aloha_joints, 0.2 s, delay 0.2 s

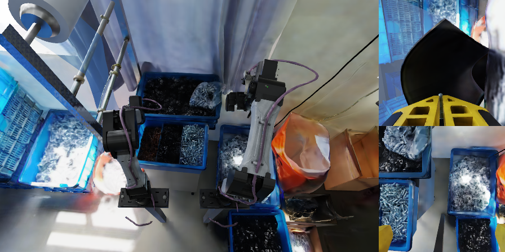R joints -14 78 97 -83 -6 -11, 276 -219 299, 45 1 -89, -2 -100 -2, 94. L joints 8 106 51 -12 -41 23, 341 330 25, 20 70 -69, -2 -70 -71, 3. Camera -172 -11 926, 50 -1 -87, 1 -100 1
[0.139, 1.853, 0.892, -0.208, -0.718, 0.394, 0.03, -0.236, 1.360, 1.688, -1.451, -0.108, -0.187, 1.00]

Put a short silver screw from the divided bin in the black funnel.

[0.148, 1.851, 0.897, -0.179, -0.713, 0.390, 0.00, -0.236, 1.360, 1.688, -1.451, -0.108, -0.187, 1.00]
